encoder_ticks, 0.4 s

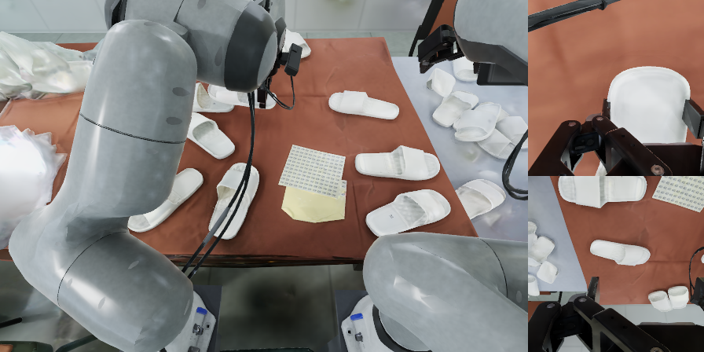R joints -5 -63 -6 -161 -1 127 -7, 352 -287 399, 49 1 -87, 0 100 1, 87. L joints -28 44 15 -89 -10 131 -91, 681 53 56, 1 6 -100, -99 15 0, 70. Camera -111 12 710, 58 4 -81, 4 -100 -2
1994,1332,1975,221,2031,3490,1965,87,1732,2548,2215,1039,1939,3539,1011,70

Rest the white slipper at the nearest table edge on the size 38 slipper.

1994,1332,1975,221,2031,3490,1965,87,1733,2594,2229,1098,1921,3519,948,31
